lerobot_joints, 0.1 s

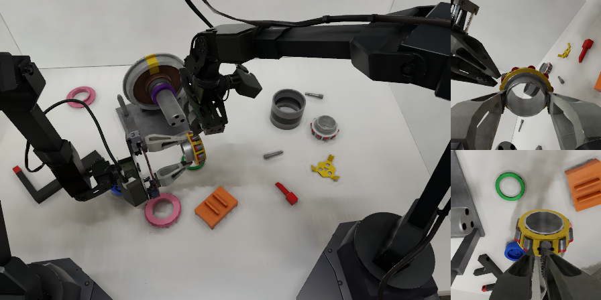R joints 39 12 14 11 58 111, 295 3 194, -2 22 -97, -97 -22 -3, 5. L joints -11 38 52 64 -90 60, 277 33 141, 24 -97 -1, -48 -11 -87, 50. Camera -119 -3 715, 56 -8 -83, -15 -99 -1
{"right_j1.pos": 39.4, "right_j2.pos": 11.6, "right_j3.pos": 14.4, "right_j4.pos": 11.0, "right_j5.pos": 57.5, "right_j6.pos": 111.2, "right_grip.pos": 8, "left_j1.pos": -11.3, "left_j2.pos": 37.9, "left_j3.pos": 52.4, "left_j4.pos": 64.3, "left_j5.pos": -89.9, "left_j6.pos": 59.8, "left_grip.pos": 73}

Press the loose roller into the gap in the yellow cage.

{"right_j1.pos": 39.9, "right_j2.pos": 12.7, "right_j3.pos": 15.1, "right_j4.pos": 11.0, "right_j5.pos": 57.2, "right_j6.pos": 110.8, "right_grip.pos": 7, "left_j1.pos": -11.3, "left_j2.pos": 37.9, "left_j3.pos": 52.4, "left_j4.pos": 64.4, "left_j5.pos": -89.9, "left_j6.pos": 59.8, "left_grip.pos": 10}
